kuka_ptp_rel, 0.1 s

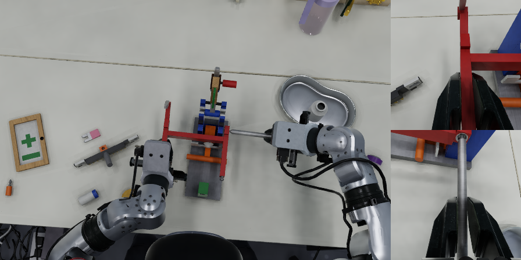R joints -46 -64 35 11 24 3 62, 318 -138 81, 24 70 -67, 96 -8 26, 10. L joints -22 33 -33 -39 -69 41 70, 295 78 69, 88 -5 -48, -6 -100 -1, 10. Camera 68 2 925, 29 1 -96, 5 -100 0

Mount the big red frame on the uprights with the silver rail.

R: PTP_REL {A1 -0.19, A2 0.23, A3 0.05, A4 0.25, A5 -0.12, A6 0.05, A7 0.08}
R: GRIP(6.7)
L: PTP_REL {A1 -0.34, A2 -0.26, A3 -0.03, A4 0.14, A5 -0.27, A6 0.44, A7 0.86}
L: GRIP(0.0)
